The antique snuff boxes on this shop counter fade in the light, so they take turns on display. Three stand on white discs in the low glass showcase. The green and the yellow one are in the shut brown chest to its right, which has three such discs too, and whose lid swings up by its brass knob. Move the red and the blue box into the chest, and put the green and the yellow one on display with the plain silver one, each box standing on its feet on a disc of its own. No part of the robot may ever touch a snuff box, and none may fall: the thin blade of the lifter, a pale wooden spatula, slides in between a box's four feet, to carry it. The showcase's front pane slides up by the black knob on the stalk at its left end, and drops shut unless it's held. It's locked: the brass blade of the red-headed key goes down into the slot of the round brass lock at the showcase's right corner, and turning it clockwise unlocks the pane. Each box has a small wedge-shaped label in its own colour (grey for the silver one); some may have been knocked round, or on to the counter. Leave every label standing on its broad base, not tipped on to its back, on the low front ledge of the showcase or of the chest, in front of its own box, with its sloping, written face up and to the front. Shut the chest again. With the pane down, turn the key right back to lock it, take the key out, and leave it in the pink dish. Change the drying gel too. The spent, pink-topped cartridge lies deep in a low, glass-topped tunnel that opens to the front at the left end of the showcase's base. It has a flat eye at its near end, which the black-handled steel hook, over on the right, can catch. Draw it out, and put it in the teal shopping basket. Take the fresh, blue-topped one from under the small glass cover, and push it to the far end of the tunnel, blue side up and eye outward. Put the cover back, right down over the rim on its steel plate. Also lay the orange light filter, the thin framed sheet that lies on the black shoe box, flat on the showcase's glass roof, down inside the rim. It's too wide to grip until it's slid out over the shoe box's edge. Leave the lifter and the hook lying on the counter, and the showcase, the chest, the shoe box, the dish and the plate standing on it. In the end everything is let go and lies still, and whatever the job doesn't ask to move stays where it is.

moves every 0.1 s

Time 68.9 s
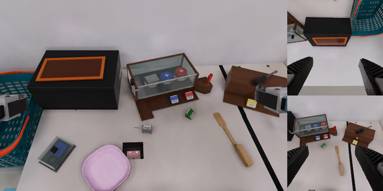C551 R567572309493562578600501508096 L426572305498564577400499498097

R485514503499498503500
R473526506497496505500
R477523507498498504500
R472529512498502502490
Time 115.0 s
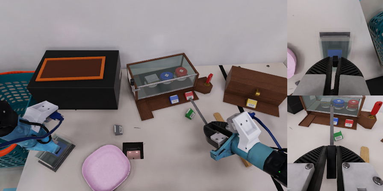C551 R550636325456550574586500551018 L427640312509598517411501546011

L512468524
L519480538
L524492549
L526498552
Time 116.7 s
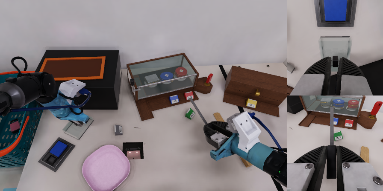C551 R550636325456550574586500551018 L440646336509598518411500546023

L500499501500500499519
hold
hold
hold
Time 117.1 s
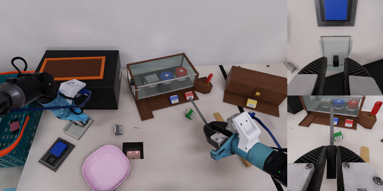C551 R550636325456550574586500551018 L440646337509598518411500546034

hold
L499487499
L499475497
L487474479504501499509
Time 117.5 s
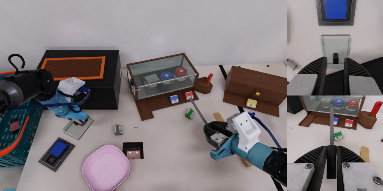C551 R550636325456550574586500551018 L440643336510598518411501546035

L476477461507501497509
L466488445509502496515
L464496439510503496510
L466499443511504496513
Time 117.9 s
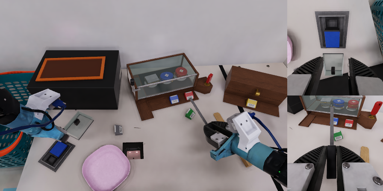C551 R550636325456550574586500551018 L428638318515596525412502547052

L469499447511504497509
L476498459510504497509
L483498466507504498505
L494499479504503498500
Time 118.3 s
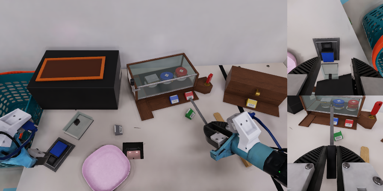C551 R550636325456550574586500551018 L418638306518592535413499549062

L500500489502502499500
L504500496
L504500497
L504500497
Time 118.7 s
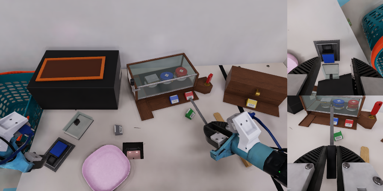C551 R550636325456550574586500551018 L417637305519592536413498550062

L504501497
L503501498
L502501499
hold
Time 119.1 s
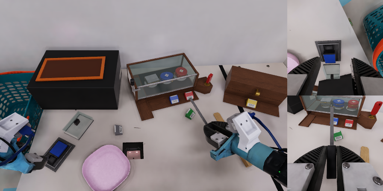C551 R550636325456550574586500551018 L418638304519591536413499550062

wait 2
L508507507
L516514515
L520523521500498499500
L518530526500496500500
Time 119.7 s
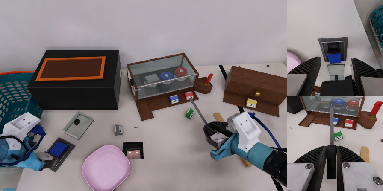C551 R550636325456550574586500551018 L424642307521591535414500551062

L511530521500496500500
L505527515
L500517509
L499510506
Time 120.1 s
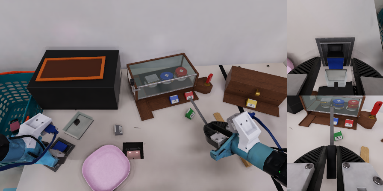C551 R550636325456550574586500551018 L427649311521591535412501548062

L498505504
L498503502
L499503501
L499503501
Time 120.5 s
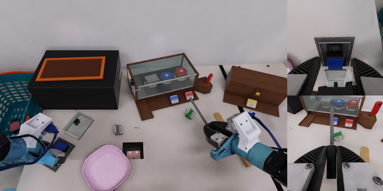C551 R550636325456550574586500551018 L427649312520591536412501548062

L499503501
L499502501
hold
hold
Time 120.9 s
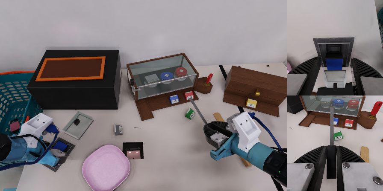C551 R550636325456550574586500551018 L427650312520591535412501548062

hold
hold
L499500500500500500460
L499500500500500500460
L499500500500500500460
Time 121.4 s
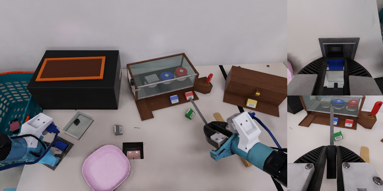C551 R550636325456550574586500551018 L427650312520591535412501548034

L498501500500500501468
L498500500500500501468
L498500500500500501468
L500486501
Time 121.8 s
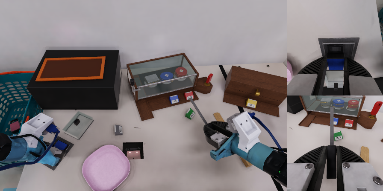C551 R550636325456550574586500551018 L427650312520591535412501548034

L501471501
L522464513500494500490
L544462524501488498490
L562473534501481497490
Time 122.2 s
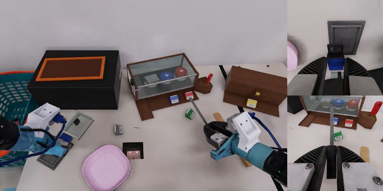C551 R550636325456550574586500551018 L435642316517592535410500544034

L565481540502477498490
L545488532502482498490
L548491534502481498490
L555492537502481499490
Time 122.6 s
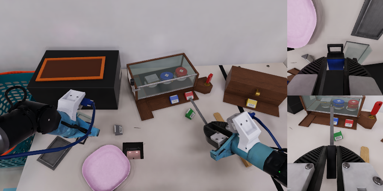C551 R550636325456550574586500551018 L453640326510592537403500525034

L568490544502477499490
L570490545502476499490
L569490543501475499490
L568490542501475499490
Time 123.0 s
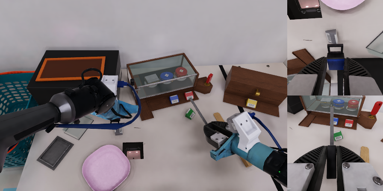C551 R550636325456550574586500551018 L477638340501592540400500502034

L567490540501475499490
L566489539501476499490
L548502530500481500490
L531515521500487500490
